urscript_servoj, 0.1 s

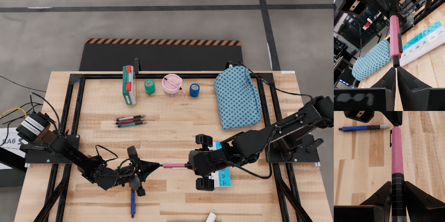R joints 23 91 72 -37 16 19, -110 -67 186, 5 59 -81, 100 -4 3, 13. L joints -33 104 34 58 -50 34, -102 55 149, 31 -94 -14, -71 -13 -69, 0. Camera -305 5 1044, 43 1 -90, 0 -100 -1
servoj([0.3983, 1.5968, 1.2560, -0.6482, 0.2713, 0.3314]) # right
rq_move(213) # right
servoj([-0.5775, 1.8197, 0.5872, 1.0128, -0.8771, 0.5950]) # left
rq_move(255) # left

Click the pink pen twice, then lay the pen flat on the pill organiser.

servoj([0.3963, 1.5971, 1.2558, -0.6481, 0.2652, 0.3343]) # right
rq_move(255) # right
servoj([-0.5722, 1.8233, 0.5947, 1.0135, -0.8681, 0.6039]) # left
